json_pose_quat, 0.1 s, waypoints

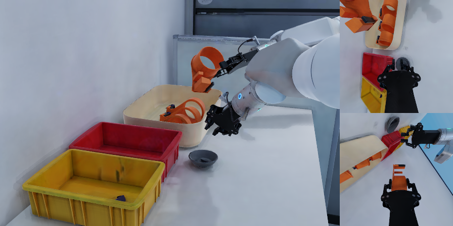R 530 -191 213, 62 77 -17, -54 57 62, 53. L 510 -30 98, 57 -49 -67, -81 -16 -57, 18. Camera 339 814 453, 30 -89 -35, -95 -32 0
{"right": {"position": [0.530, -0.191, 0.213], "rotation": [0.454, -0.081, 0.760, 0.459], "gripper": 0.053}, "left": {"position": [0.510, -0.030, 0.098], "rotation": [0.032, -0.643, 0.648, -0.407], "gripper": 0.018}}

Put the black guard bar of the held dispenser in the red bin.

{"right": {"rotation": [0.456, -0.083, 0.758, 0.459], "gripper": 0.012}, "left": {"position": [0.510, -0.055, 0.143], "rotation": [0.108, -0.507, 0.757, -0.398], "gripper": 0.019}}
